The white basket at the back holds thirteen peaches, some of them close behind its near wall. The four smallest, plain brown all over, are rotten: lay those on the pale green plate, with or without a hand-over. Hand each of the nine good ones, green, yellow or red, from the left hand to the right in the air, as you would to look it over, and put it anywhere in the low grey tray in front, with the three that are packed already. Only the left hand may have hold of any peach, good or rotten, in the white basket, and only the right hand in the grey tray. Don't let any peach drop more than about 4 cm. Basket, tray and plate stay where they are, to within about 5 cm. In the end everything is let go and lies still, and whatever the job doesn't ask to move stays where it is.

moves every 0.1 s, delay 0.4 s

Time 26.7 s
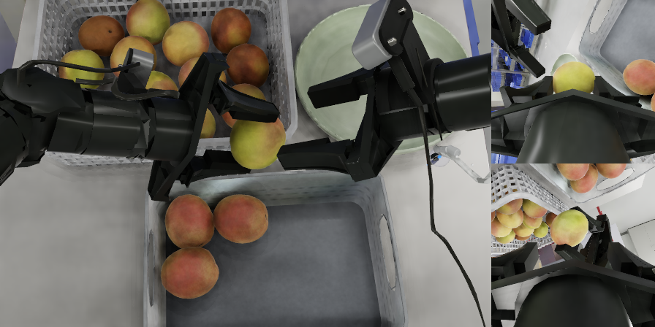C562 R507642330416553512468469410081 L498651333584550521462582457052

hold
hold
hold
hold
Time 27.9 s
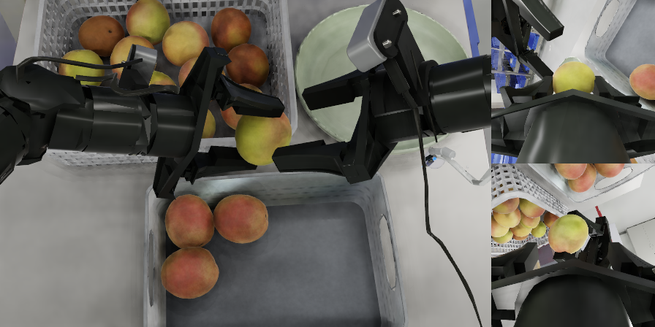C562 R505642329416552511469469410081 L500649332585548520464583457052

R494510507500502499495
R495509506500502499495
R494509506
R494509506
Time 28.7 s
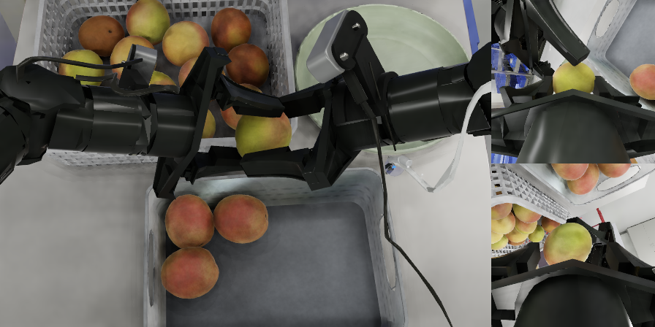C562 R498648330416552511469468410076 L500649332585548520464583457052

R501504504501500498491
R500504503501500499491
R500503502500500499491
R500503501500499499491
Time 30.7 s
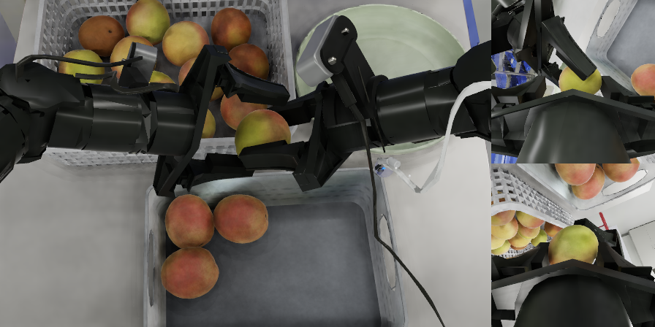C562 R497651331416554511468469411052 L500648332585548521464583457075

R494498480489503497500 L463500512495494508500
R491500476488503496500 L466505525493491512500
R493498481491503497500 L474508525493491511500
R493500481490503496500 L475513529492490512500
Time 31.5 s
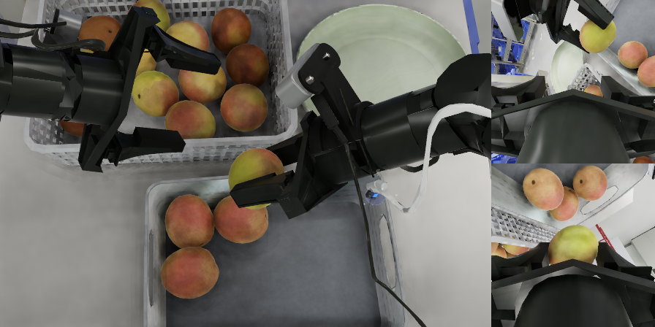C562 R496653321422562502463457418052 L483641336579557524459577451076

R490502477486504494500 L473523536491485516500
R490502476485504494500 L473526535491483517500
R488503475484504493500 L475530532491483518500
R488504476483505493500 L479530528493484518500
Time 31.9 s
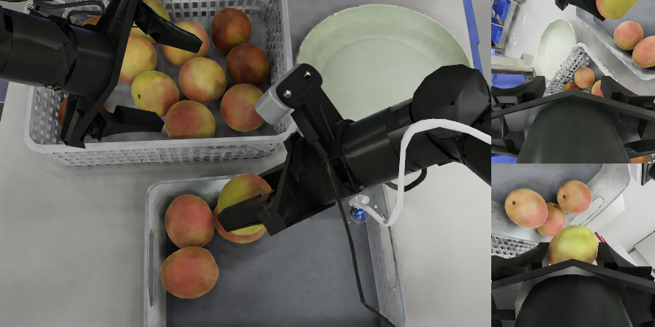C562 R493656315425566496459449424052 L477644344569568525455567441076

R490503482487504494500 L483523522495488514500
R491503485488504495500 L485520518497489513500
R492502489490503495500 L486518516498490512500
R493502490491503496500 L487517516499491511500
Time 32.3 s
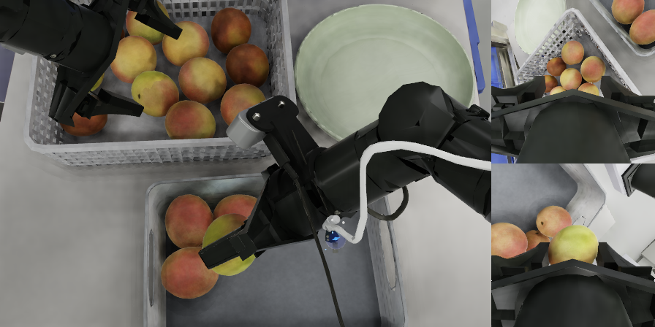C562 R490658305431571485452440436052 L470651353553582523455550426076

R494501491492502496500 L487515515500492510500
R495500494494502497500 L488511514501493509500
R496500495495502498500 L488509513502494508500
R496499496496502498500 L489509512502495508500
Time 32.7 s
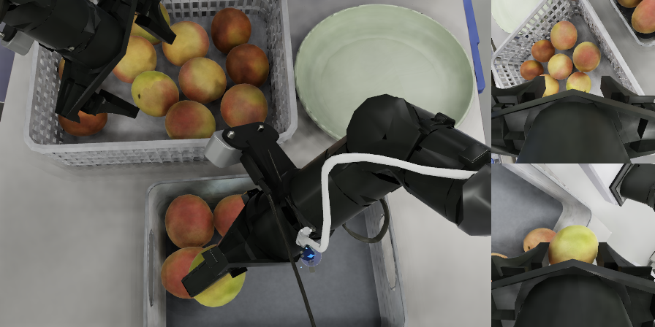C562 R487660299435573478446435446052 L468657356541589521456540419076

R496499495496502498500 L489509512502495508500
R496499495496502498500 L488509512502495508500
R497499497497501499500 L489507511503496507500
R498498500 L489504510504497506500
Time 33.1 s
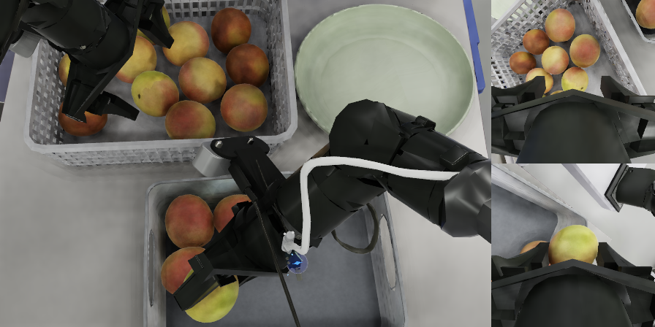C562 R485662296438573472442433453052 L467661358534592519459532415076

R499497501 L490501510504498505500
R499496502 L490500510504498505500
R499496502 L490500509505499505500
R499496502 L490500509505499504500
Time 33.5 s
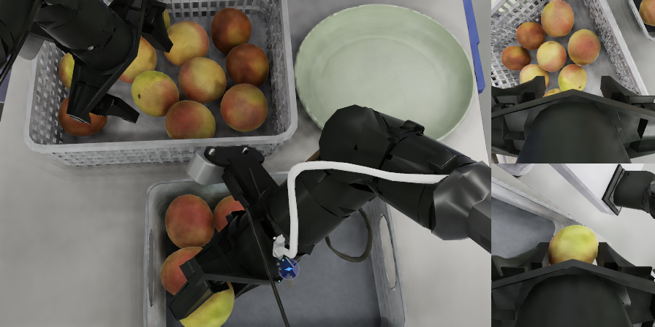C562 R485663293440573469440432457052 L466664358529594517461528412076

R499496502 L492500508504499503500
R499497501 L495500506503499502500
R500498501 L496500504
L498500503
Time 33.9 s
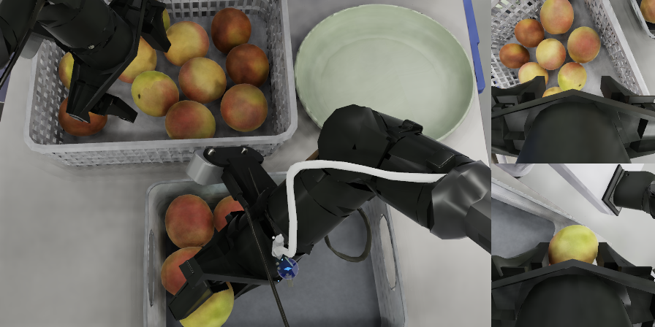C562 R484662293440573469440432458052 L465664359527595518461528412076

hold
hold
hold
R496509499 L501510502499500500495
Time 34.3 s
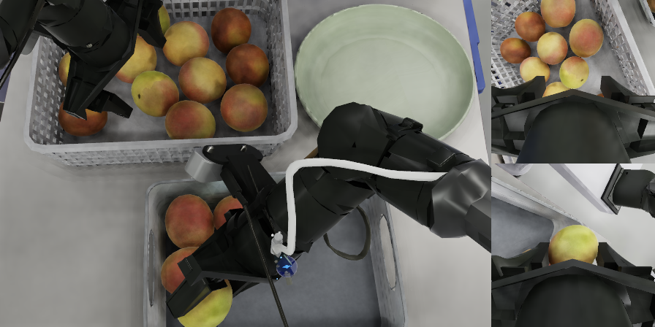C562 R484662294439573469440432458052 L464664360525595520460529413076

R492518498 L503520504497500501495
R489524497 L505527505495500501495
R489527498 L505528505495501501500
R490524498 L506521505496501501500
R491519499 L506514505
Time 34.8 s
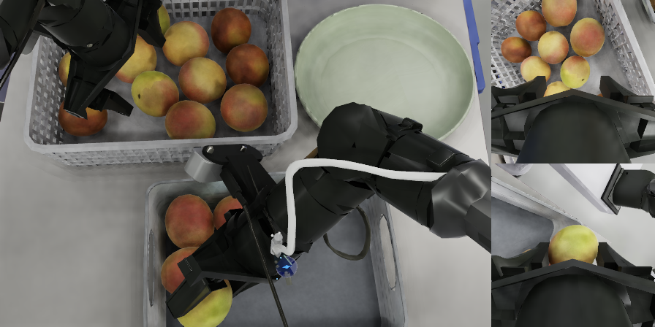C562 R484662294439573469440432457052 L464665361525595520461529413073

R493515499 L506509503499502501500
R495513499 L506507502
R496512499 L506506502
R496512499 L505506502
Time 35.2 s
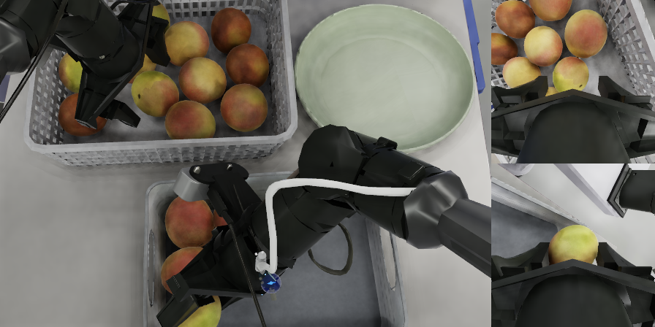C562 R481669292440574469440433457052 L465675362523596515461523411070

R496512498 L505506502
R497511498 L504505502
R498509498500501500514 L504504500499501500495
R498508497500500500511 L504503499499501500495
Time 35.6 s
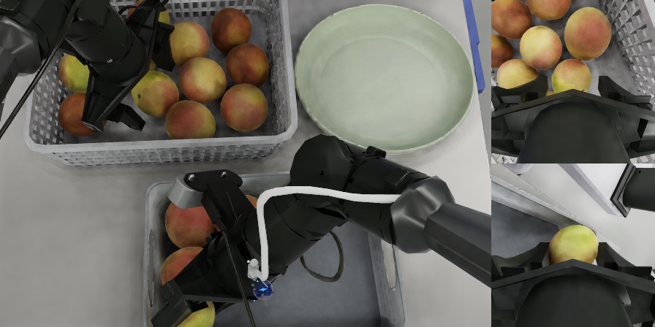C562 R479672292440573469440432457052 L465678363523596514460522411070

R499507498500500500505 L504501499500501500491
R499506498 L504499500500501500491
R500505498 L504499499500501500491
R500505498 L503499499500501500491
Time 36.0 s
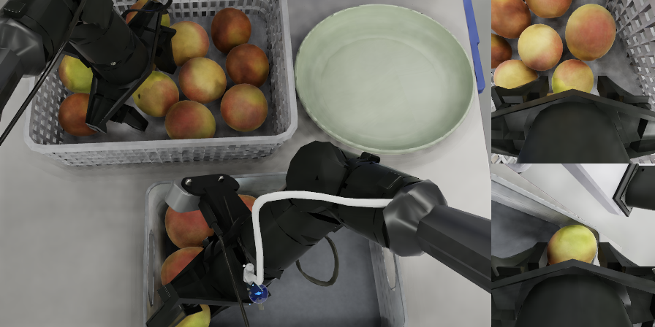C562 R478674292439573470440432457057 L466680364523596514460522411067

R500505498 L503498499500501500491
R500505498 L503499499500501500491
R500504498 L503499499500501500491
R500503499 L503499499500501499491
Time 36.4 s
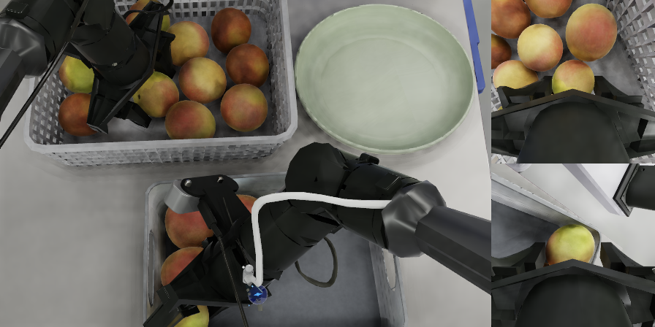C562 R478675292439573470440432457063 L466680364523596514460522411055

L503499499500501499495
L502499499500501499495
L502499499499500499495
L502499499499500499506
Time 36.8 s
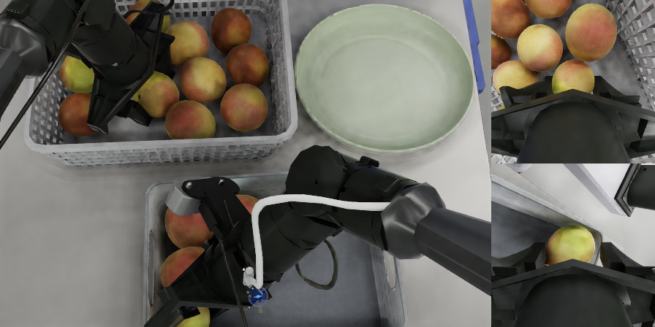C562 R478676292439573470440432457063 L466680364522596514460522411052

L502499499
hold
hold
hold
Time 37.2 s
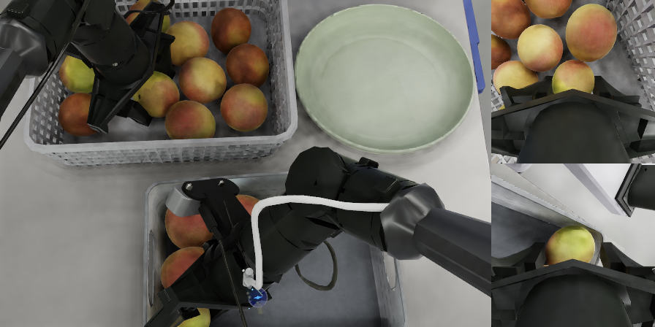C562 R478676292439573470440432457063 L466680364522596514460522411052

hold
hold
R505494501 L499490500501500500500
R510489503 L499480500502500500500
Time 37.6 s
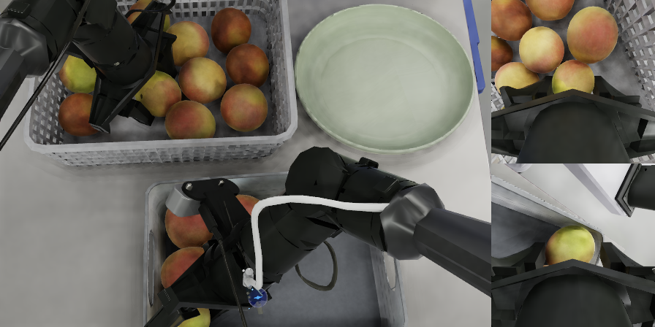C562 R478676292439573470440432457063 L467680364523596514460522411052

R520478507 L499460500507499498500
R530469511502499501500 L499442500512498496500
R530469517506499502500 L503438496514500494500
R526473520510498504500 L507445492512501492500
R522478522512497504500 L509454491511503492500
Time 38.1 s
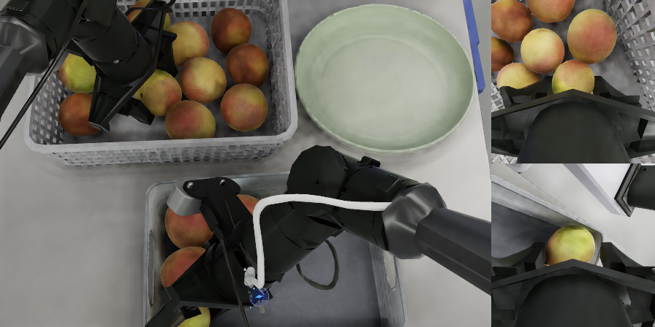C562 R479675292439573470440432457063 L467678363523596513459522411052

R515485516509498503500 L507471496508502494500
R514484518510498503500 L514480491508505492500
R515482522512498504500 L522485484509508490500
R516481524513498505500 L525486482509509489500
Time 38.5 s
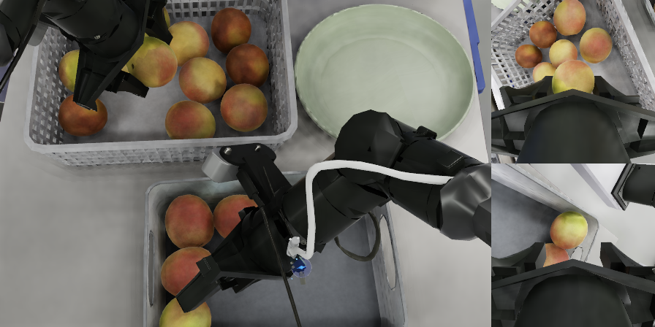C562 R486667297437573473442432454063 L468661362528593524461534414052

R517480525515498506517 L529488480509509487500
R517479526515497506517 L531490478510510486500
R514480523514498506508 L528493481509509487500
R514478525515498507500 L530494481510510486500
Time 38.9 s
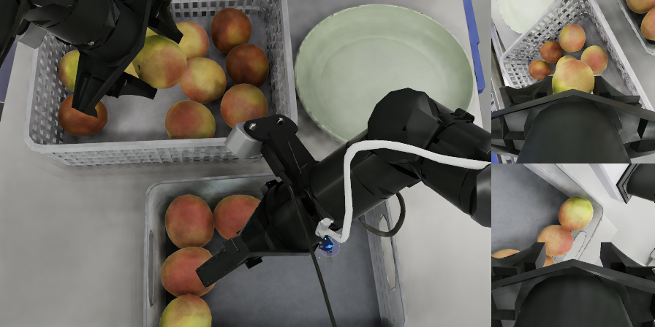C562 R491661304433572480447436445063 L473653355539588527458543420052

R515476527517498508500 L531495480510511484500
R511481521513499506500 L522496488508507487500
R512479522514499507500 L521496490508507487500
R512478523515499508500 L520495490509507486500
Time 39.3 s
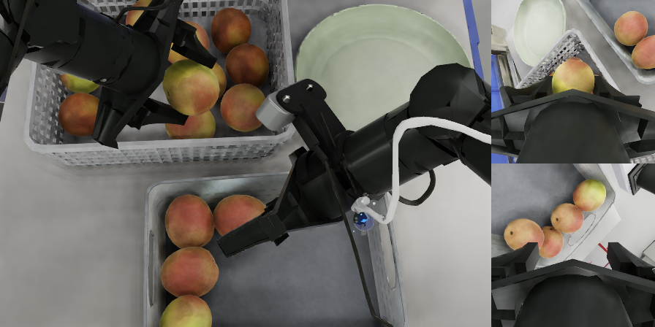C562 R496657311430570489453442433079 L482650346553580526454554429052

R511479523515499508500 L518496491508507487500
R510480521514499507500 L517497492507506488500
R509482519513499507500 L515497494506505489500
R508483517512499506500 L513498495505504490500
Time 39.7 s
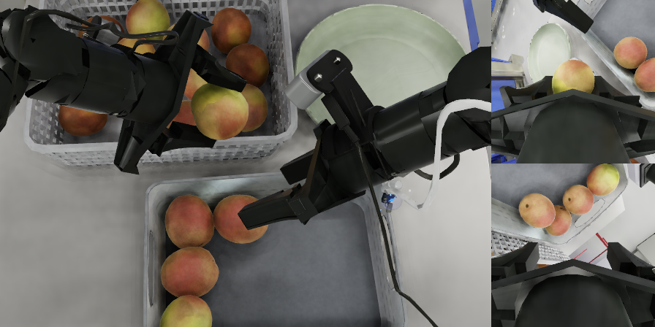C562 R500652317426567496458449425079 L489650339565572525454564438052

R507484515510500506500 L511498495503504491500
R505485512508500505500 L509498496502503492500
R505486511507501505500 L508498497501502492500
R505487510506501505500 L508499497501502492500
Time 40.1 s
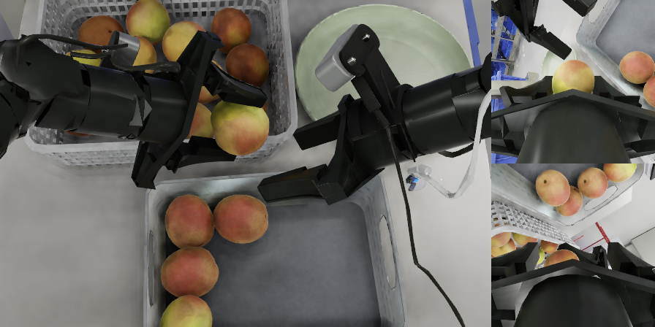C562 R504648324421561504464459416079 L495649335577560523456575450052

R505487510506500505500 L508499496501502493500
R505488510506500504500 L508499495501503493500
R503490507504500504500 L507500496499502494500
R501491505502501503500 L505500498498501495500
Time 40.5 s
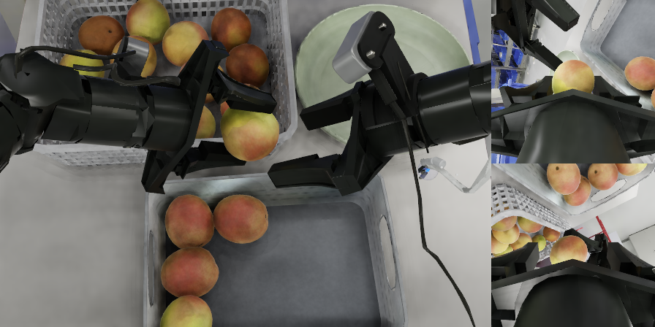C562 R505646327419557508467466412079 L498648333581554522459580456052

R500492504500501503500 L504500498497501496500
R500493503 L504500498497501496500
R500493503 L504501498497501496500
R501494503 L504501498497501496500
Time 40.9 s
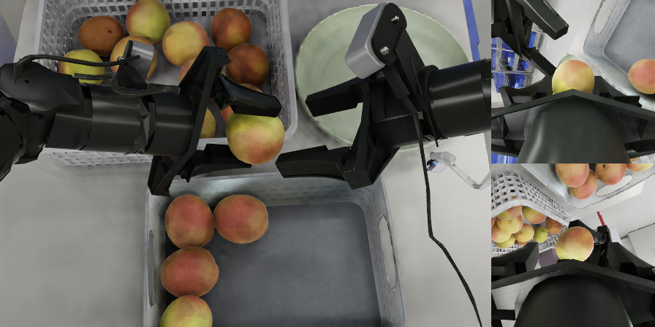C562 R507644329417555511468470410079 L499648332583550522461583459052

R501495503 L503502498497500497500
R500497502 L501502498497500498500
hold
hold
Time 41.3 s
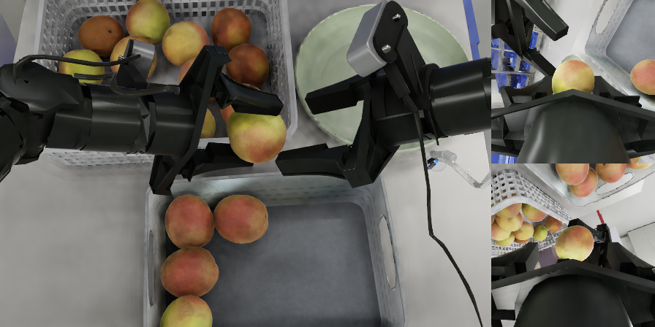C562 R507643329417554511468470410079 L499648332584549522462583460052

hold
hold
hold
R494504500
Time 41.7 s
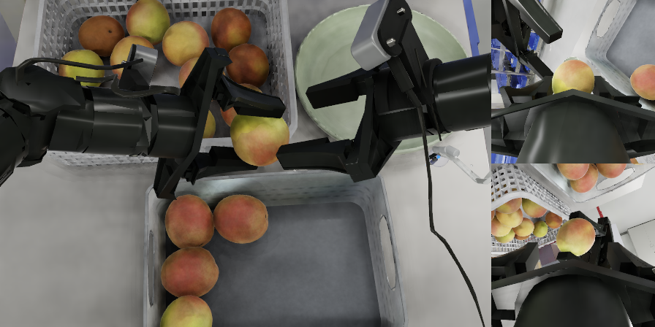C562 R507642330416553512468470410079 L500648332585548521464583458052

R489507500
R484510500
R483511502
R485511503
R487511502
R491508502
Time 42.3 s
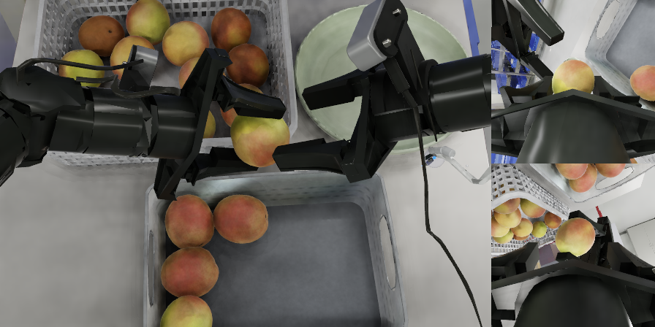C562 R505642330416552511469469410079 L500648332585548521464583458052

R493507502501501499495
R493507502501501498495
R492508502
R493507502
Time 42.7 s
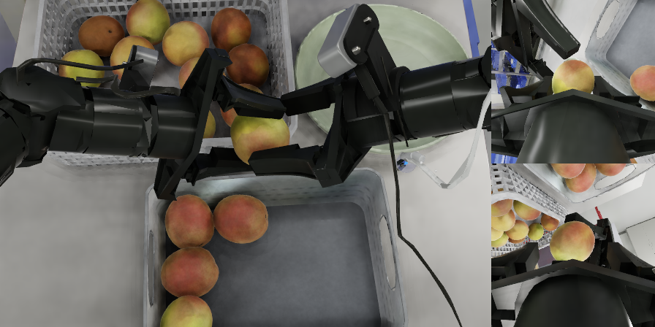C562 R500645330415552511469468410079 L500648332585548521464583458052

R495505502502501499495
R496503502502501499495
R497502501502500499491
R498502501501500499491
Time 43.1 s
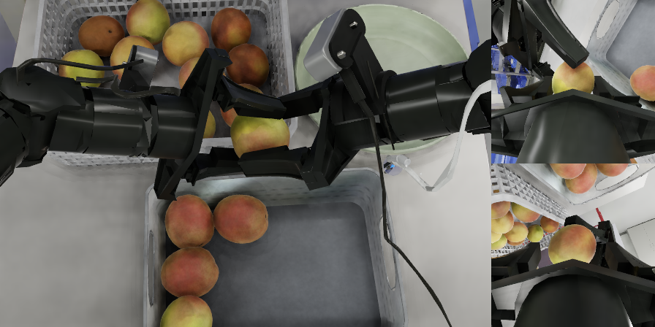C562 R498647330416553511469468411075 L500648332585548521464583458052

R499502501501500499491
R499501501502500499491
R499500500502500499491
R499500500502500499491
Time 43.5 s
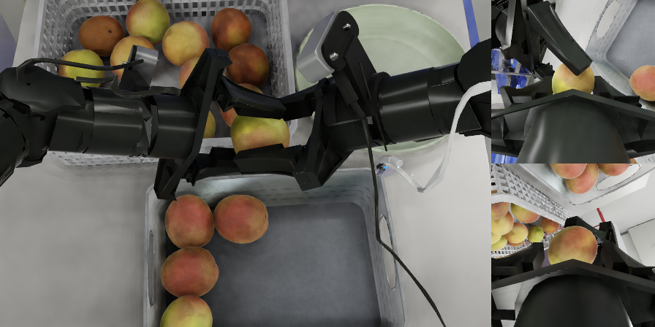C562 R497648330416553511468468411065 L500648332585548521464583458052

R500500501502500500491
R501500501502500500491
R501500500501500500491
R500500500501500500491
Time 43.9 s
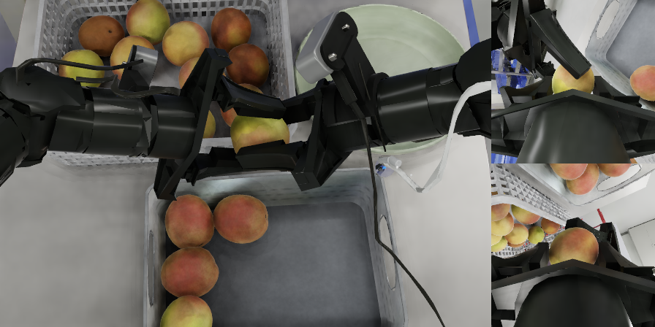C562 R497648330416553511468468411054 L500648332585548521464583458052

R500500499501500500495
R500500499501500500495
R501500500501500499495 L500500500500500500525
R501500500500500499506 L500499500500500500525
